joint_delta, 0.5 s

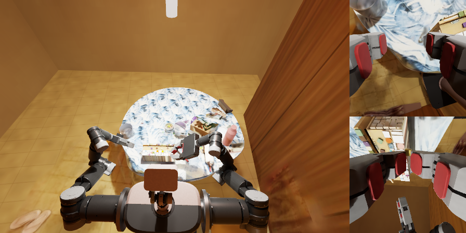R joints -47 103 -133 110 41 -108 -12, 396 -18 177, 12 59 -80, -99 10 -7, 13. L joints -140 -91 120 -121 -31 139 -35, 466 323 186, 35 -12 -93, -35 -94 -1, 79. Camera -126 -46 1246, 63 1 -77, 2 -100 0

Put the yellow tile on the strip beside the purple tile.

R492520476476462534521499 L500500500500500500500499
